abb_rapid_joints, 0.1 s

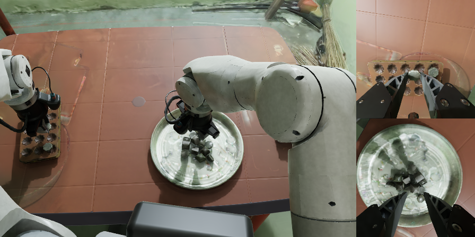R joints -151 101 116 -77 55 -8 44, 439 5 65, 0 0 -100, 61 79 0, 40. L joints 134 48 -82 -85 -61 4 -44, 388 457 79, 0 0 -100, -95 -32 0, 25. Camera 5 2 856, 51 7 -85, 14 -99 0
T_ROB_R: MoveAbsJ [-151.1,100.5,116.4,-76.7,55.1,-8.2,44.3], vmax, fine, tool0;
T_ROB_R: g_MoveTo 39.7;
T_ROB_L: MoveAbsJ [133.8,47.8,-82.4,-84.6,-61.1,4.1,-44.1], vmax, fine, tool0;
T_ROB_L: g_MoveTo 25.4;

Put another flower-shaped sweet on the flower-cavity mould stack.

T_ROB_R: g_MoveTo 40.4;
T_ROB_L: MoveAbsJ [133.8,47.6,-82.3,-84.3,-61.2,4.0,-44.2], vmax, fine, tool0;
T_ROB_L: g_MoveTo 0.0;
